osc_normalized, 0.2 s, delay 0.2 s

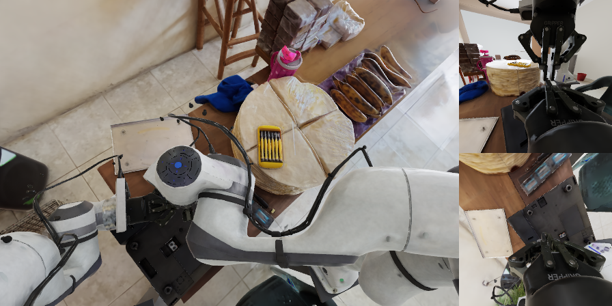R 325 92 237, 0 0 -100, -99 13 0, 12. L 327 98 213, -13 -99 0, -99 13 1, 0. Camera 224 100 914, 28 -25 -93, -32 -93 15

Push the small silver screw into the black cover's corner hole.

[0.001, 0.000, 0.003, 0.000, 0.000, 0.000, 0.73, -0.009, -0.003, 0.009, -0.005, -0.005, -0.003, 1.00]
